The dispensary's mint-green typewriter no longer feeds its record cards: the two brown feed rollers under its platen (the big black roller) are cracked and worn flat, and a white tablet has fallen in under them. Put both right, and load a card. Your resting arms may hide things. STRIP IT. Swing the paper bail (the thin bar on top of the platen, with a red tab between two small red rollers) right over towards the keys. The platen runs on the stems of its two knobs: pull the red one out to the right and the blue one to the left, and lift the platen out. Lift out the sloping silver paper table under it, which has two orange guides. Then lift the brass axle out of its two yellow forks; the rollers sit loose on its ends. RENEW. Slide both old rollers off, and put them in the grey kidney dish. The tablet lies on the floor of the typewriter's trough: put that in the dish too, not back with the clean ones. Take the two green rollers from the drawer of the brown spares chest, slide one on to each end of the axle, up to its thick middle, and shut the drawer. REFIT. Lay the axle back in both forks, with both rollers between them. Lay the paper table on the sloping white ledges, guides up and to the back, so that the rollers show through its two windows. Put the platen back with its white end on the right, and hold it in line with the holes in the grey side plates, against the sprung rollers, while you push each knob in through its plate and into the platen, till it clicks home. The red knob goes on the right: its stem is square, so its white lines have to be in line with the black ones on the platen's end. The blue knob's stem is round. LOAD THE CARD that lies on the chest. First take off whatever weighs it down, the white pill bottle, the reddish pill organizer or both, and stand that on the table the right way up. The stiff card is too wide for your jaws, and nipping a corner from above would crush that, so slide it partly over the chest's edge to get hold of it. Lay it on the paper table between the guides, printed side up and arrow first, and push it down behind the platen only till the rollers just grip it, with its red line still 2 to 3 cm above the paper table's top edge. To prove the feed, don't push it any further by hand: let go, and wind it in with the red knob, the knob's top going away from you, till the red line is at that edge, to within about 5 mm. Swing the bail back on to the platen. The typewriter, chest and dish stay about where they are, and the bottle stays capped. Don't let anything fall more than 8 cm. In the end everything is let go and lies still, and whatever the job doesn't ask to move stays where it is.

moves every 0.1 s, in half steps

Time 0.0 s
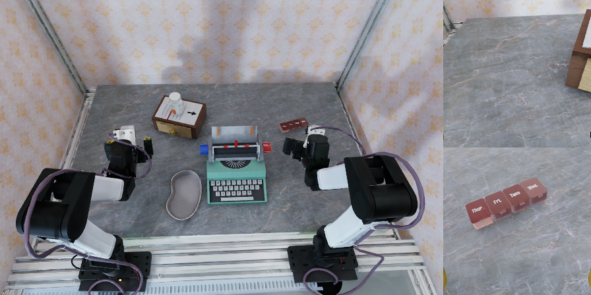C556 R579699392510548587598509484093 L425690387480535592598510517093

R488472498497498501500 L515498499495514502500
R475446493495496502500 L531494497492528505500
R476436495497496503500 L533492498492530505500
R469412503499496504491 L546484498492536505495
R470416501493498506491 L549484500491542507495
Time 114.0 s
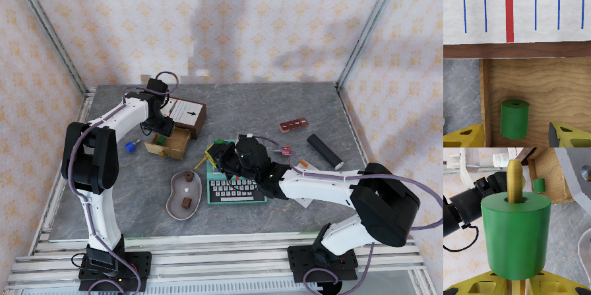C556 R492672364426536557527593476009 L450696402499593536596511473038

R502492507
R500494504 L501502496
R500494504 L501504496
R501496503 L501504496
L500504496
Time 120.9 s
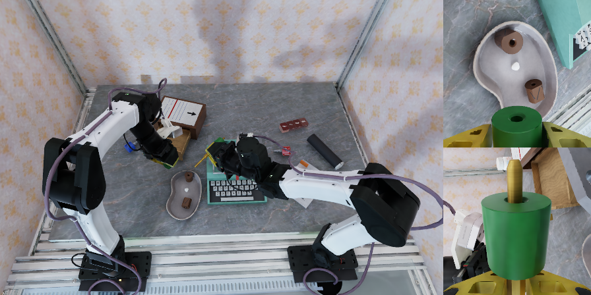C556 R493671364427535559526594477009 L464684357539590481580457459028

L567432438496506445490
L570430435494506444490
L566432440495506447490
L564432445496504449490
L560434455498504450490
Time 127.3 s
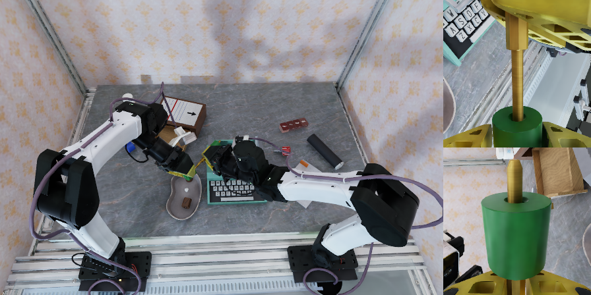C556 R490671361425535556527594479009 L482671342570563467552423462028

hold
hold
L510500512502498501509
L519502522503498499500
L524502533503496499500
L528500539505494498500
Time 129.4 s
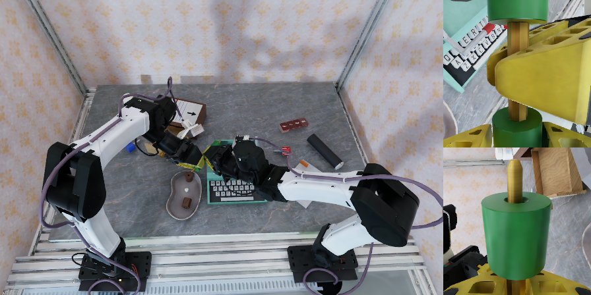C556 R490672361425535556527594478009 L488672349572563472553424463028

L503498503
L503500503
hold
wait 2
L501500503501500498527
L501500503501500498527
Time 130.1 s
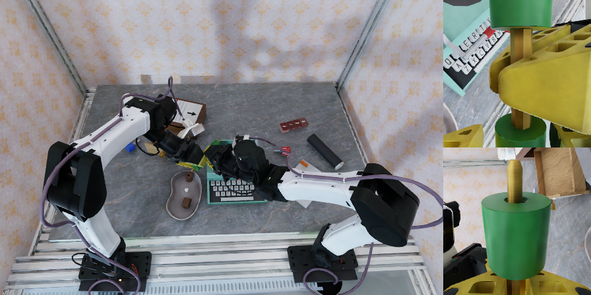C556 R490671361425533557526594479009 L488672350572564472553424462046

R499504497 L498498499500500500515
R500510496 L500494496
R500510496 L498496495
R500510496 L500496496
R523512513494492487491 L499496497
R546516531489486479492 L499496497
R561518541485482471491 L499496497
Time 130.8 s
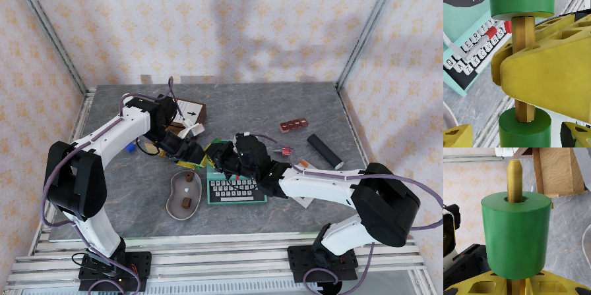C556 R492671364424537553529593478009 L488672350572564472553424462054

R569518537483476466491 L499496497
R562522517481466461491 L499496497
R549528491479456460491 L499496497
R542536475480450458491 L499496497
R537552465477448455491 L499496497
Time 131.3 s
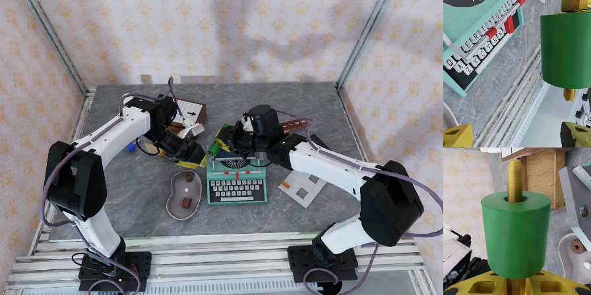C556 R500667371422551538548586482009 L488672350572564472553424462054

R538566463476448452491 L499496497
R544570463474450451491 L499496497
R549564463476450452491 L499496497
R549558461477450453491 L499496497
R552554460479450453491 L499498497
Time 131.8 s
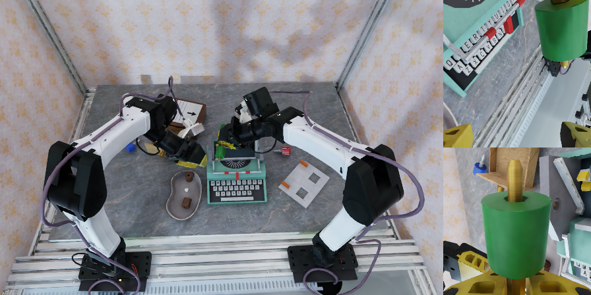C556 R502670371429569514569572497009 L488672350572564472553424462054

R553554458481450454491 L499498497
R557552458481450454491
R555550457483450455491
R557548458483450455491
R560548461486452452492
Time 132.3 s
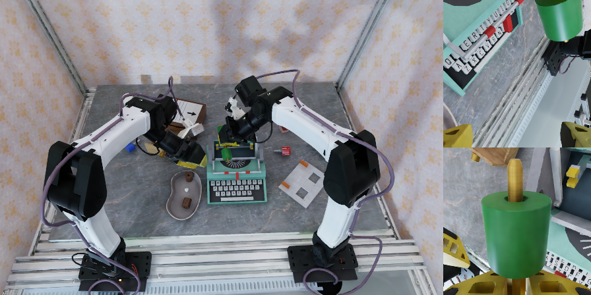C556 R504672370442581497579557522009 L488672350572563472553424463054

R561546463489452451491
R565546465489452451492
R563544464491450451491
R561542463491448451491 L487492501
R561540463493448452492 L473482503
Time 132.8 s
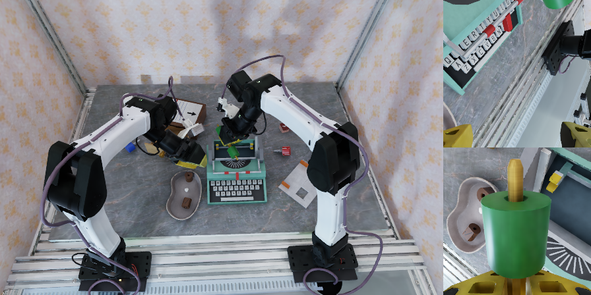C556 R507675372459591492578540549009 L488672350572563472553424463054

R560538467494448455491 L464476503
R562538468494448455491 L457472505
R560536472496448455491 L455476504504500501500
R559536475496448455491 L456478502
R560534478497448458492 L465492523509498510496
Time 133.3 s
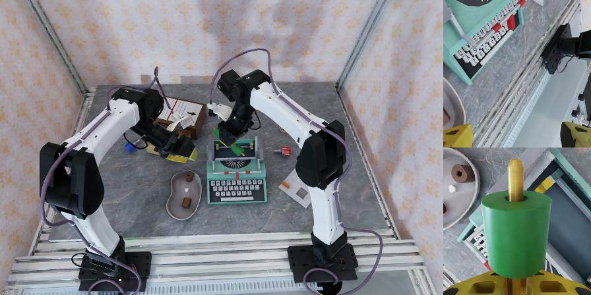C556 R508677374475597494563521574009 L481666353573563475554424464053

R559534480496448460491 L475504542518496515500
R558532482498446461492 L486520559522494521495
R557532485497446463491 L489536569523490528495
R554532488499446463491 L494546583525486529495
R553532490498446465492 L494554594526484532495
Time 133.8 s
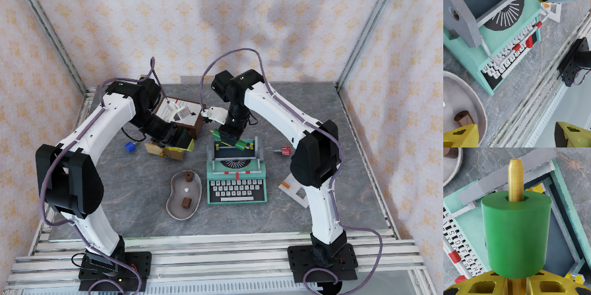C556 R510678377486599500539505592009 L479665361568572486562433458045

R551532490496450466491 L498558600526482532495
R546530492494454470491 L499558603528482532495
R545530494494458472491 L498554604531482531495
R546530496493460474492 L497552608533482532495
R546530498492460476492 L498550611533480532495
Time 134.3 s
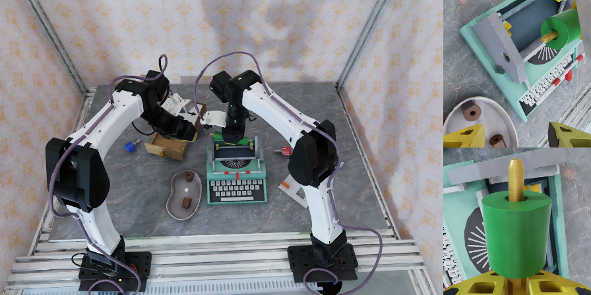C556 R511679379491599504513497599009 L479671374557582502574449456037

R544530498492460476491 L497550613533480532495
R543530495490472477492 L497550613533480530495
R542528490487484478492 L495548614535480531495
R544526487486492480491 L495546614535478531495
R542526484484498479492 L496544616537478531495
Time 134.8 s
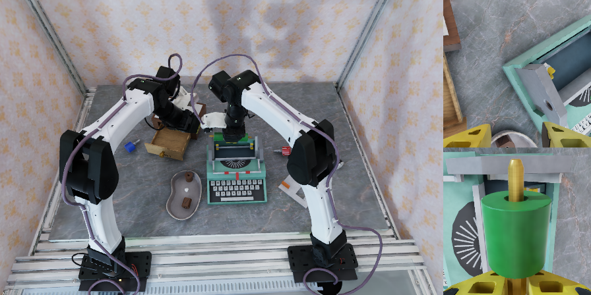C556 R511680381492599506498494600009 L480677388544588519584467457028

R538544480488490480492 L495542618538478530500
R532562474490480481492 L495540618538478530500
R527576470493472484492 L495540618538478530500
R524572471496468488492 L495536618538476530500
R519536477500476494491 L495536618540476530500
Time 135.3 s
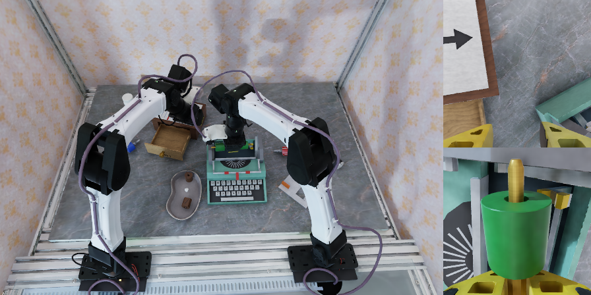C556 R512691380495600504486495599009 L481682403529589535591485461027

R517504483501484496491 L493532613538478530500
R519502479497492492491 L492526593532480523500
R522508481493496491491 L490526582529482520500
R526512482491498490492 L491524574527482519500
R529516485491498490492 L494526573528484517500
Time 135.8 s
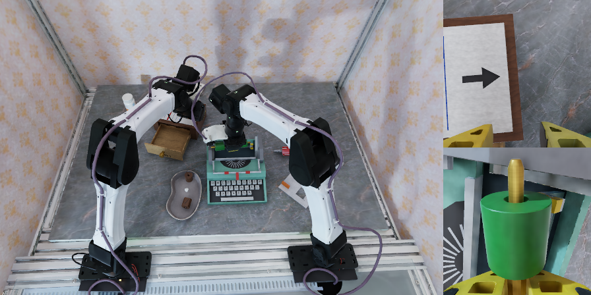C556 R512692381494600507481492598009 L481685413518587546594498466027

R529518485491500490492 L496524565524486516500
R529520485489500489492 L496526556521488512500
R532524482486500486491 L494524554519488512500
R536528479484500485491 L497526552519488512500
R535530481484500485492 L498528551519490512500
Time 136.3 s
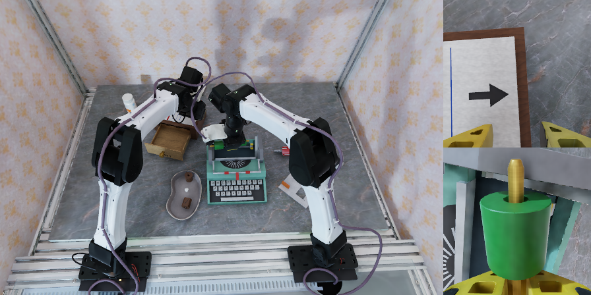C556 R511691382492599509479489597009 L480688417513586550595504469027

R534532483484500485491 L498530549520490510500
R534532483484502485492 L498526544518490509500
R534532483484502485492 L495522541516490508500
R534532483484502485492 L495526535514490509500
R534532483484504485492 L496526533512492509500
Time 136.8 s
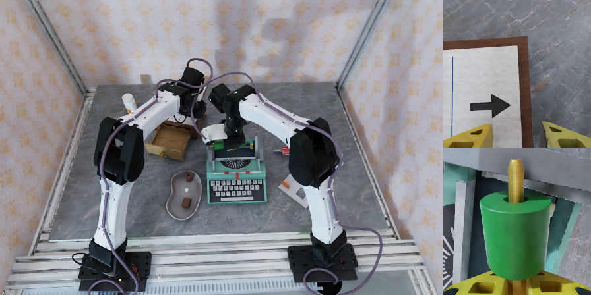C556 R511692382492599509478489597009 L481689418512584553595505470027

R535532481484504485491 L496524533512492509500
R535532481484504485492 L496522533512492507500
R534530483484504485492 L496516528512492507500
R530528484486502486492 L498502523511494504500
R530528484487502484491 L498494516510496502500
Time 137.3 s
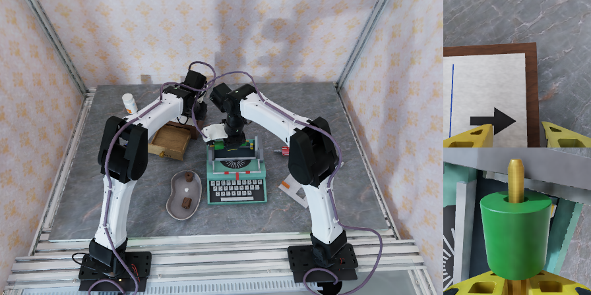C556 R511692382491599507479491597009 L480692422508582556596510473027

R530526484489502483492 L499496508
R530526484491502484492
R530526484491502484492 L499504497
R530526484491502484492 L498506493
R529526485491502484492 L498508493
R529526485491502484491 L498508493
R529526485491502484492 L498508493
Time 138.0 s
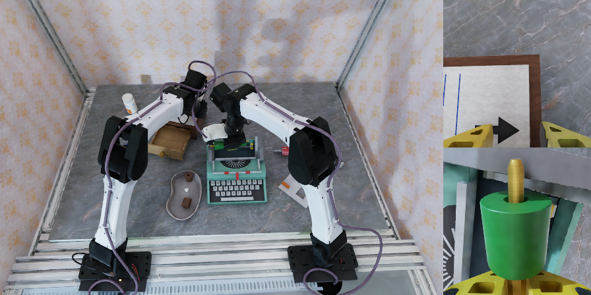C556 R511692382491599506479492597009 L480691423507581559596511474027

R529526485491502484492 L498506493
R529526485491502484491 L500502496
R529526485491502484492
R529526485491502484492
R500500500500500500491 L500500500
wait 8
R507494494501502498492
R514488491
R520484486500506496492
R525478480500506494492
R531472475500508494491
R537466471501508492492
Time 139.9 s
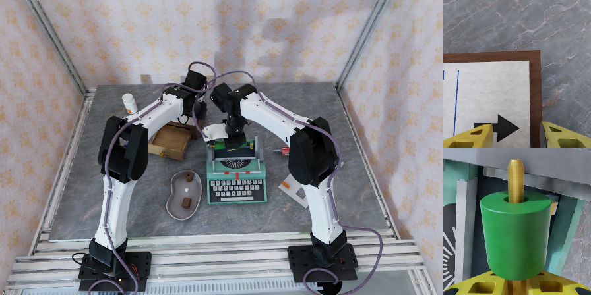C556 R512692382492599506480492598009 L480692423507581558596511474027

R534466472501506492492
R524466477501504496492
R504454484507502505492
R495452490507502509491
R494452489506502511492
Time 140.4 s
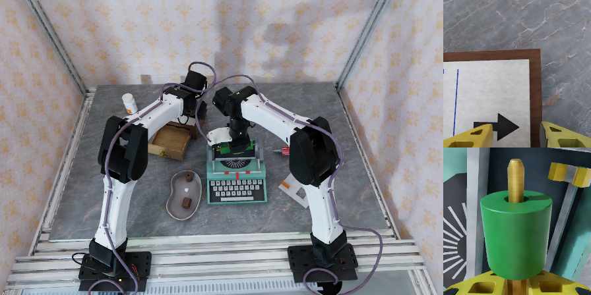C556 R517694380500600504481496598009 L480692423507581558596511474027

R491450490508502512492
R493450491508502512492
R492452493508500512492
R493462497507500509492
R493480497502500505492
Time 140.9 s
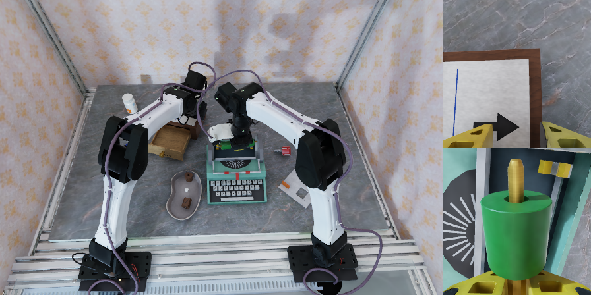C556 R517688380496600508483491598009 L480692423507581558596511474027

R493498497
R494506498
R494506500
R493506502
R495506502
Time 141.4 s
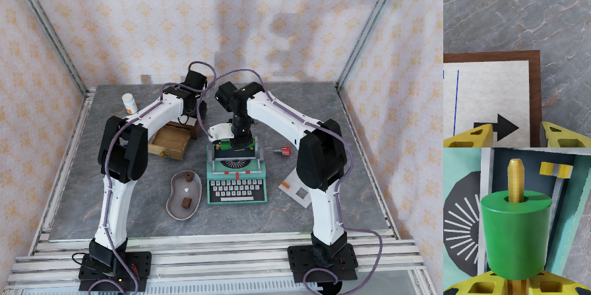C556 R517687379495600508483492598009 L480692423507581558596511474027

R495504502
R497506503
R497504503
R497504503
R497504503
R497504503 L501514498
R497504503 L501528496
R497506501 L497542497
L492556499
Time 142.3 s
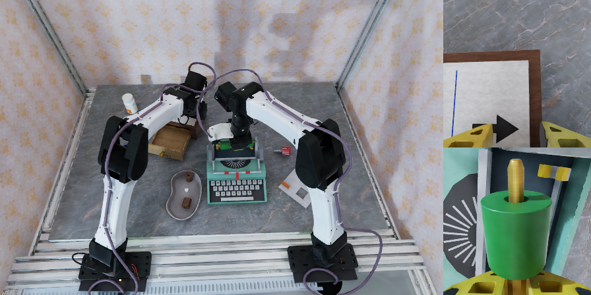C556 R517688379495600507483492598009 L480693423507581558596511474027

L492552499
L496536500
L499520502
L498520499
R496508499498498499491 L480520501
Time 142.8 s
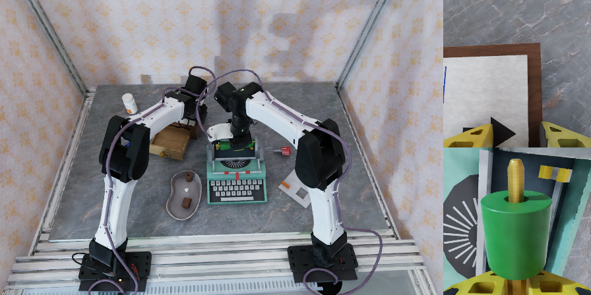C556 R516688379495600507483492598009 L480696423507581558596510474027

R494516500497494497492 L464520505
R493522502496494494491 L448518508
R492524503496494494492 L433518507
R497516501498494495491 L442518499494498504500
R505512504498496495492 L442518495493498506500
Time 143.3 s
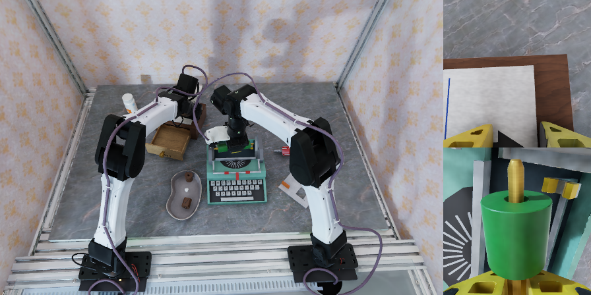C556 R515692380497600505482495598009 L476697427511579560596507473027

R509508505500496496491 L443516491493498508500
R508510507500496496492 L444516489493498508500
R510508506 L449516487493496508500
R510508508 L450516485491496507500
R510506508 L451516483490496509500
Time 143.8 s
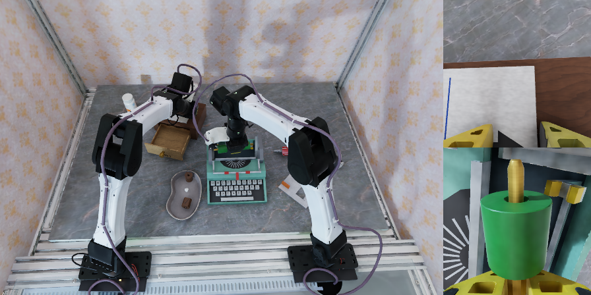C556 R514694380498600504481496598009 L472697428512579560596507472027

R509506510500498496491 L448516484490496509500
R509508510 L448516484490496509500
R509510510 L449516483490496509500
R512508507 L453516482491496507500
R512504507 L460516480491496507500
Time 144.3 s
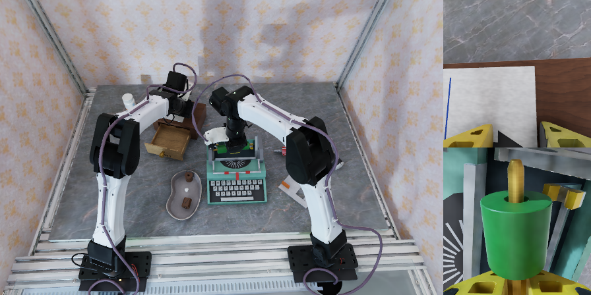C556 R514695380499600503480497598009 L468697430512579561596507472027

R512504507 L466516478491496507500
R510502506 L466516478490496509500
R510502506 L466516478490496509500
R509502505 L466516478490494509500
R509502505 L468516477491494507500
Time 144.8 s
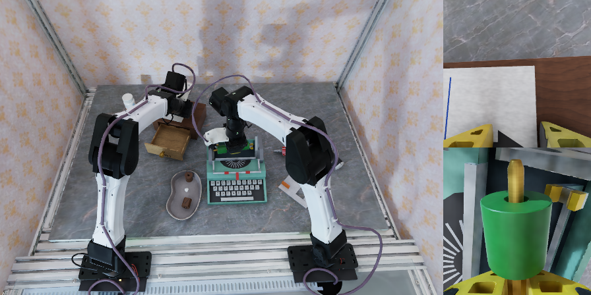C556 R514695380499600503479497598009 L467697429511579561596508472027

R509500505 L473514481491494507500
R507500503 L480514484491496507500
R506498502 L486514486493496506500
L486514486493496506500
L486514486493496506500
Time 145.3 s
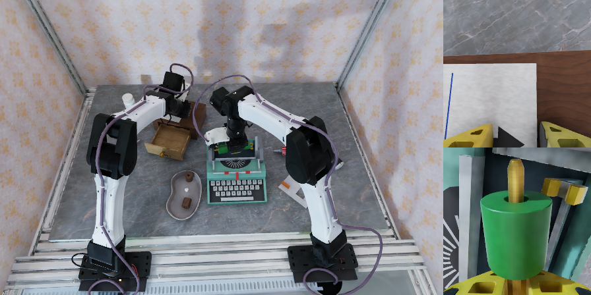C556 R515695381499600503479497598009 L465696429510579560596508473027

L490514488493498506500
L492514488492498503500
L492514488492498503500
L492514488492498503500
L494514489494498504500
L495512490494498504500
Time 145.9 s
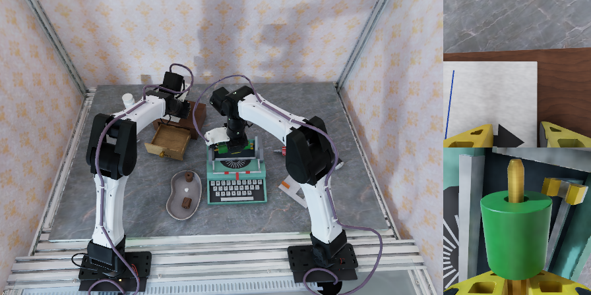C556 R515695381500600503479497598009 L465696428509579560596509474027

L495514490495500502500
L497514492495500502500
L497512492495500502500
L498512493
L498512493
L498512493
L498512493
L498512493
L498512493
L498512493
L498512493
L498512493
R499504502498498499491 L498512493
R500510504 L498512493
R502516507496500499491 L498512493
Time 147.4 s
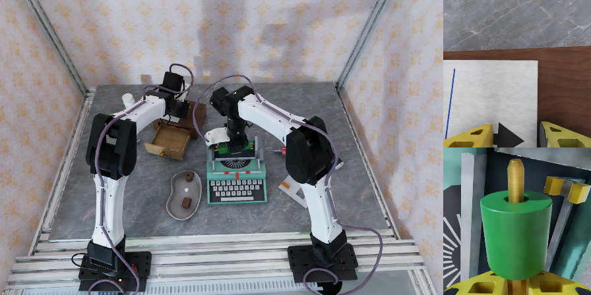C556 R515695381500600503479497598009 L464696428508579560596510474027

R501520509 L498512493
R501520509 L498512493
R500516506 L498512493
R498512506 L505498491
R498512506 L515484489
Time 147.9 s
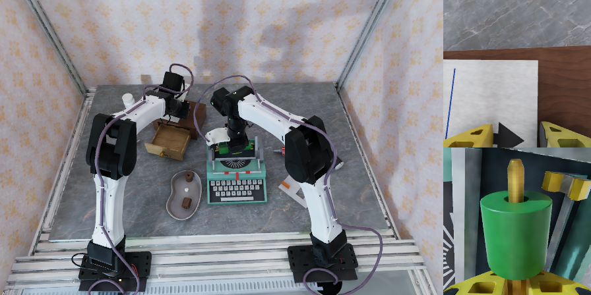C556 R516696381501600502480498598009 L464696428508580560596510474027

R498512506 L518468487
R498510506 L524454488
R500510504498500499492 L530438490500504496500
R505506504 L534420494505506493500
R509502504 L526400488508504490495
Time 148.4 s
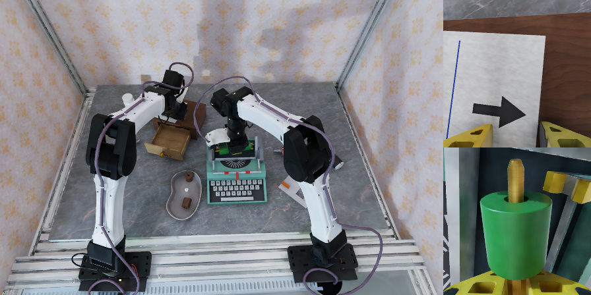C556 R516698382501600501480499598009 L461696422501586551596513475026

R512500502498502499492 L520378486514504486495
R510500502 L514366480519504484492
R506500502 L512356479525504480494
R507500505500508500492 L508366473528504477491
R506502507500514500492 L504380474529504475494
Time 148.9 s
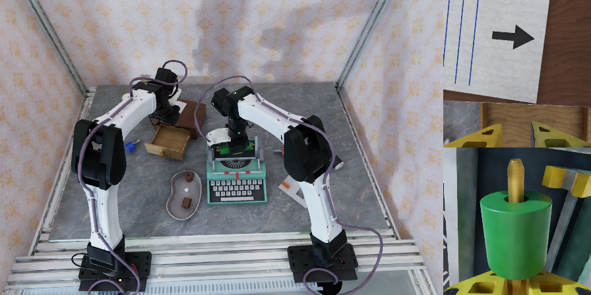C556 R516698382501600501480500598009 L455688408498591542596514476013

R505502510500520500491 L503406471530504473493
R506502513502524501492 L508422473530506473500
R505502510500520500492 L525426501532508474500
R505502510500522500492 L529430513537508471500
R505504510500524500491 L525438514539508472500
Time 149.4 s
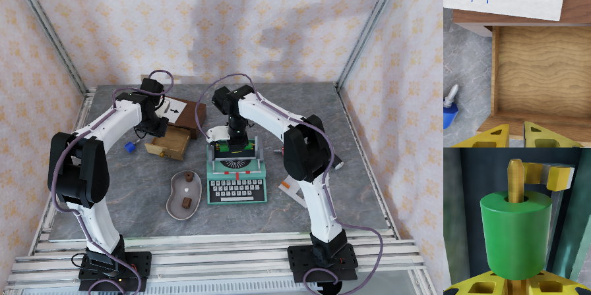C556 R516698383500600501489499599009 L447689392497593536597511478005

R505504508500520500492 L529438520539508472500
R505504504500514500492 L528440528542508473495
R505504504500510500491 L528444532545510472495
R505504504500508500491 L532444538545510472500
R499506504500508500491 L530452539545510472500
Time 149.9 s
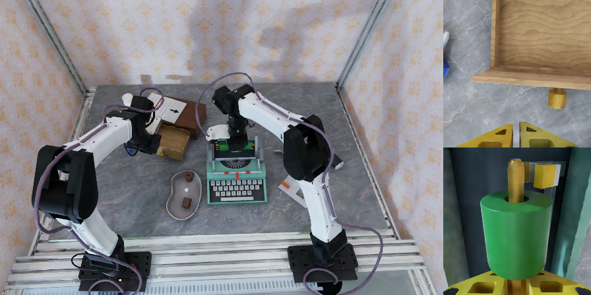C556 R516698384500600501494499600009 L441696380498595531598508480000

R491508507500506500491 L531460546547510473500
R492508505 L536454552546510475500
R494504504 L535462554546510475500
R494500504 L537462566549510474500
R494496504 L536462563548510476500
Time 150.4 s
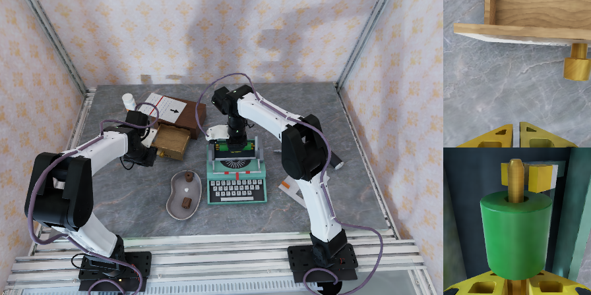C556 R516699384501600500496500600009 L438704372500596529598506480000

R495500507 L537460572548510476500
R497504507 L541454582550510476500
R496506509 L542452585550510476500
R498508510502504501492 L542448587549510478500
R498510510 L545446590549510478500
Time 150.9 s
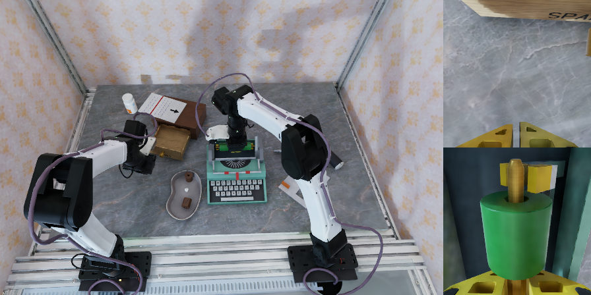C556 R516699384501600500496500600009 L437710370501595530598505481000

R498510510 L545446594547510477500
R498508510 L545448594545510479500
R498508510500502500492 L546452593545510479500
R499510508 L545460588542510480500
R499508508 L544462586539510481500
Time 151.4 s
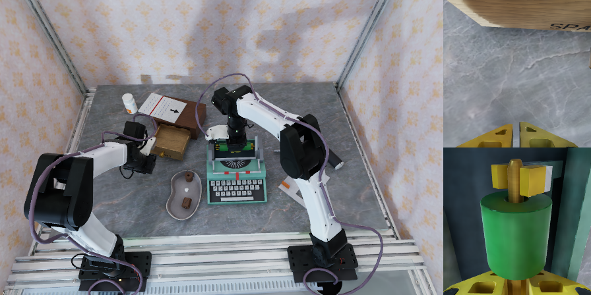C556 R516700385502600499497501600009 L437711371502594533598505481000

R497508507 L545458584538510480500
R497508507 L544450586539510481500
R497508507 L544448586539510481500
R497508507 L545448584539510481500
R499508508 L545448584539510481500
